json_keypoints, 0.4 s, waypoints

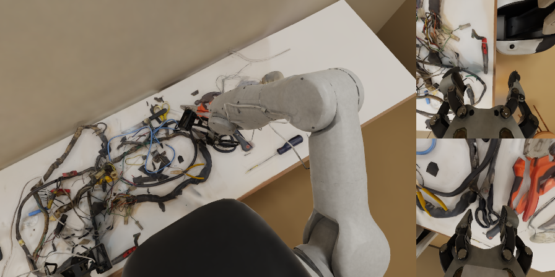R 428 -218 49, 14 11 -98, 60 -80 0, 61. L 236 287 105, -2 -42 -91, -100 4 0, 99. Camera 170 -41 1006, 26 -16 -95, -53 -85 0
{"right": {"points": [411.0, -231.4, 167.1, 403.9, -186.0, 49.1, 452.7, -250.6, 49.0]}, "left": {"points": [237.9, 336.9, 214.1, 176.4, 289.0, 105.3, 295.1, 284.1, 105.2]}}

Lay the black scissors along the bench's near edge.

{"right": {"points": [409.0, -233.7, 130.2, 404.8, -191.5, 12.2, 448.1, -249.8, 12.1]}, "left": {"points": [237.9, 336.9, 214.1, 176.0, 288.9, 105.3, 295.5, 284.2, 105.1]}}
